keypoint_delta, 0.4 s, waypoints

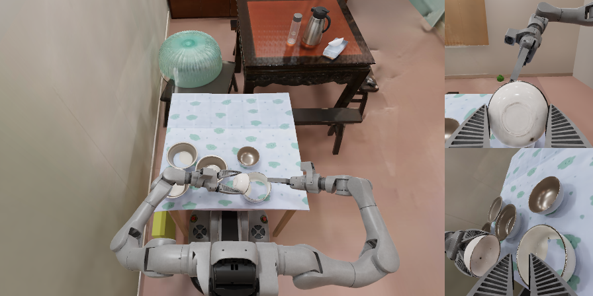R 232 1202 543, -79 54 31, 61 76 23, 25. L 72 1196 528, 97 23 1, 1 1 -100, 93. Camera 1375, -1 85 52, 100 1 0

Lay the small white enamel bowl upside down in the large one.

R546502503541556518568527540 L580479538414608471472597450
